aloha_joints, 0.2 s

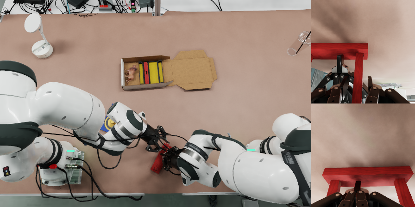R joints -47 -27 142 -136 -130 166 -9, -11 -11 30, 30 55 -78, -87 49 1, 0. L joints -73 18 -9 -138 -119 151 -27, 29 -24 83, -36 -66 -66, 88 -48 0, 40. Camera -91 14 1037, 34 1 -94, 0 -100 -1
[-1.267, 0.307, -0.155, -2.414, -2.079, 2.629, -0.470, 0.45, -0.815, -0.478, 2.487, -2.371, -2.263, 2.905, -0.162, 0.00]

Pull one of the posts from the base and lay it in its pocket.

[-1.267, 0.307, -0.155, -2.414, -2.079, 2.630, -0.470, 0.00, -0.821, -0.500, 2.497, -2.364, -2.265, 2.899, -0.152, 0.00]
